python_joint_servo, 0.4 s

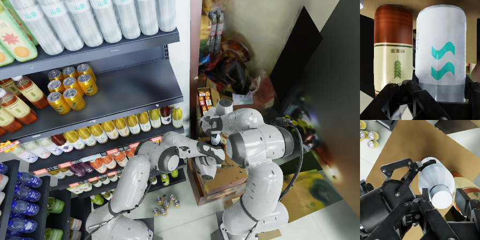R joints 4 21 -2 -129 2 150 135, 545 -260 -434, 1 0 -100, 70 -72 0, 45. L joints -26 64 -27 -97 153 121 -148, 550 -262 -530, 88 -34 -34, 35 93 0, 60. Camera -86 8 740, 55 -2 -84, -8 -100 -3
right.servo_j([0.062, 0.364, -0.035, -2.244, 0.036, 2.616, 2.348])
right.gripper.move(0.045)
left.servo_j([-0.449, 1.120, -0.469, -1.695, 2.664, 2.109, -2.586])
left.gripper.move(0.060)

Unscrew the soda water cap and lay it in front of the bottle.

right.servo_j([0.062, 0.363, -0.035, -2.244, 0.037, 2.609, 2.348])
right.gripper.move(0.000)
left.servo_j([-0.448, 1.120, -0.470, -1.695, 2.664, 2.110, -2.586])
left.gripper.move(0.021)
